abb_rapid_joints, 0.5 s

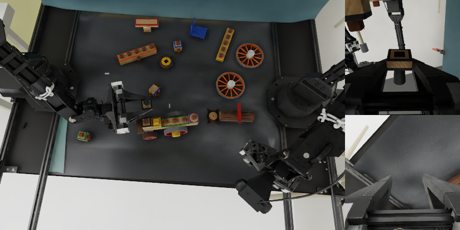R joints 53 -3 20 0 73 2, -261 -265 161, 0 0 -100, 64 77 0, 43. L joints -39 3 53 -59 -66 -144, -102 74 189, 23 -97 -7, 97 22 12, 30. Camera -307 -14 811, 27 1 -96, 7 -100 1
T_ROB_R: MoveAbsJ [52.7,-3.2,19.8,-0.2,73.5,2.5], vmax, fine, tool0;
T_ROB_R: g_MoveTo 42.7;
T_ROB_L: MoveAbsJ [-39.0,2.8,53.1,-59.4,-66.4,-144.0], vmax, fine, tool0;
T_ROB_L: g_MoveTo 30.1;

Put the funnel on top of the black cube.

T_ROB_L: MoveAbsJ [-44.6,14.2,51.7,-57.9,-77.1,-159.3], vmax, fine, tool0;
T_ROB_L: g_MoveTo 0.0;
